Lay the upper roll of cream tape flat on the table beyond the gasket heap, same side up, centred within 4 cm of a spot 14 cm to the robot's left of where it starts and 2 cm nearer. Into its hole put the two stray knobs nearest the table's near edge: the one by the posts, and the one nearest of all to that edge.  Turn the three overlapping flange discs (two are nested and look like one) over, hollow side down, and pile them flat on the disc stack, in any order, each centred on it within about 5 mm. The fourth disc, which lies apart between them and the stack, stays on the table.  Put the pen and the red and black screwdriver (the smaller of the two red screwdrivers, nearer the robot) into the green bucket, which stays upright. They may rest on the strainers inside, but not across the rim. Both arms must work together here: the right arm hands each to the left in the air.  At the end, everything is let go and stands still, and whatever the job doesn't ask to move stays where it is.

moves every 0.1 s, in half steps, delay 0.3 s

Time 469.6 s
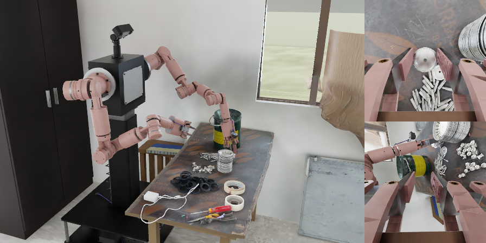C520 R513671682557546568471589465027e414670627 L572718709521596479430500428040e515635778

L498506501
L498508501
L497508499
L497506499
L498506501
L500504500
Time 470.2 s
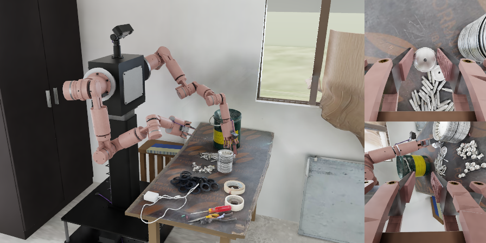C520 R513671682557546568470589465027e414670627 L572718709521595479430499428040e515635778

L500502500500500500514
L500500500502500499507
hold
hold
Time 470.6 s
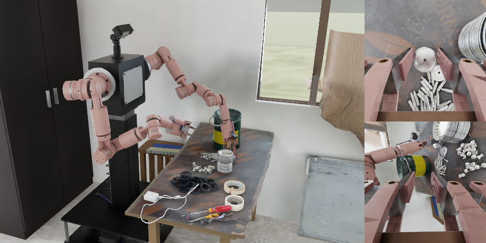C520 R513671682557546568471589465027e414670627 L572719709521595479430499428041e515635778

hold
hold
hold
hold
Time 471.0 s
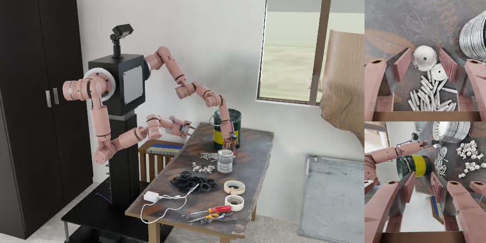C520 R513671682557546568470589465027e414670627 L571720709520596480430500428047e515635778

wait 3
L500498500500500500511
L500494500500500500511
L498484501500500500508
L499476503
L489462512
L481446519
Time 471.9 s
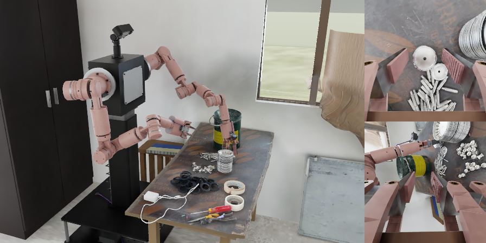C520 R513671682557546568470589465027e414670627 L571719709520596480430500429056e515635778

L466442535
L453440547
L457450545
L462458537
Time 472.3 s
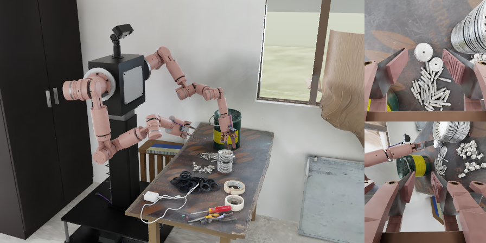C520 R513671682557546568470589465027e414670627 L568709712521596480430500429057e515639782

L473474526
L485484516
L494492508
hold
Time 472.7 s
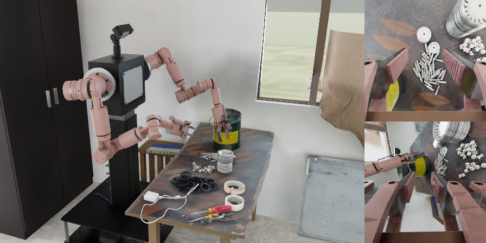C520 R513671682557546568470589465027e414670627 L559698720521596479430500429057e513645788

hold
hold
hold
hold
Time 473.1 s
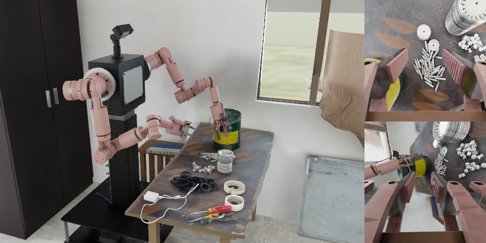C520 R513671682557546568470589465027e414670627 L558697721521596479430500429057e513646789

hold
hold
hold
hold
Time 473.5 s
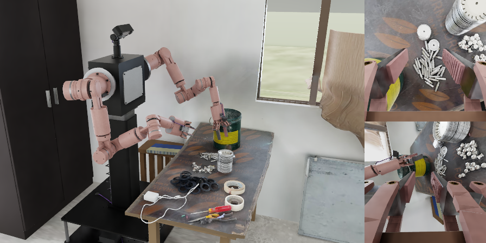C520 R513671682557546568470589465027e414670627 L558697721521596479430500429057e513646789

hold
hold
hold
hold
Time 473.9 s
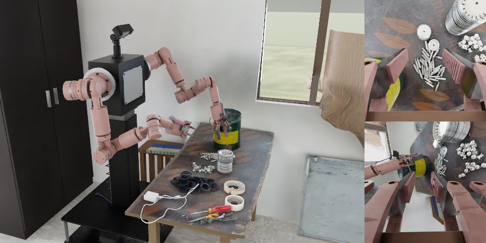C520 R513671682557546568470589465027e414670627 L558697722521596479430500429057e513646789

done
